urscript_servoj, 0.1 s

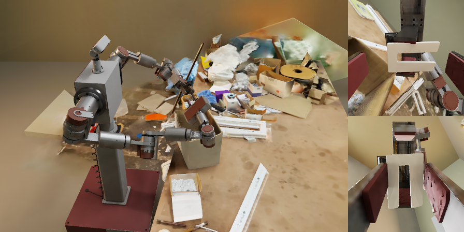R joints 158 -110 -49 -39 50 116 52, 525 23 390, -34 94 2, -65 -22 -72, 33. L joints -141 -56 163 -123 -19 25 -83, 511 54 395, 41 -90 -14, -62 -39 68, 76. Camera 584 -1497 1311, -9 82 -56, 99 10 0
servoj([2.7627, -1.9283, -0.8621, -0.6855, 0.8692, 2.0231, 0.9096]) # right
rq_move(154) # right
servoj([-2.4596, -0.9811, 2.8449, -2.1555, -0.3384, 0.4448, -1.4449]) # left
rq_move(25) # left

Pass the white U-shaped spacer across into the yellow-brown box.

rq_move(255) # right
servoj([-2.4538, -1.0020, 2.8406, -2.1535, -0.3200, 0.4681, -1.4547]) # left
